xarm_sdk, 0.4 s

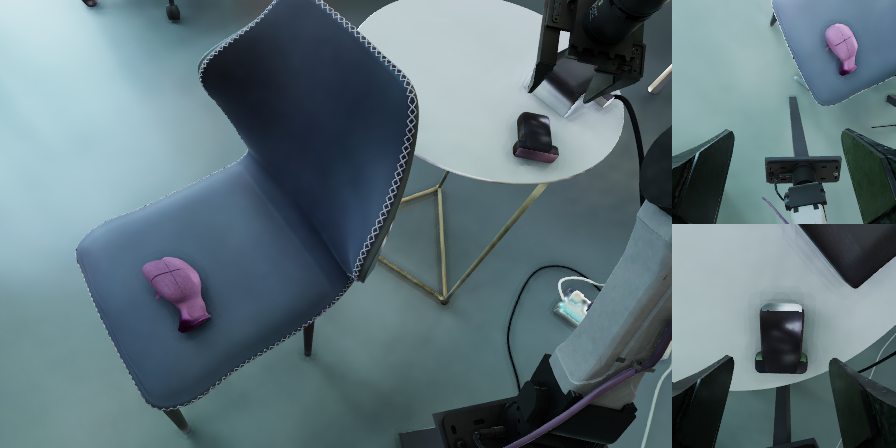R 422 -449 773, 33 -13 -94, -37 -93 0, 78. L 280 332 899, 45 -1 -89, 0 -100 1, 87. Camera 31 -6 1162, 47 -16 -87, -19 -98 8
right.set_servo_cartesian([421.5, -448.8, 773.0, -179.8, -20.6, -21.6])
right.set_gripper_position(765)
left.set_servo_cartesian([280.4, 332.3, 898.8, 179.6, -26.9, 0.1])
left.set_gripper_position(850)

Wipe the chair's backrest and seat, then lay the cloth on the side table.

right.set_servo_cartesian([372.8, -364.9, 850.8, -178.3, -23.9, -13.7])
right.set_gripper_position(766)
left.set_servo_cartesian([280.4, 332.2, 898.8, 179.5, -26.9, 0.0])
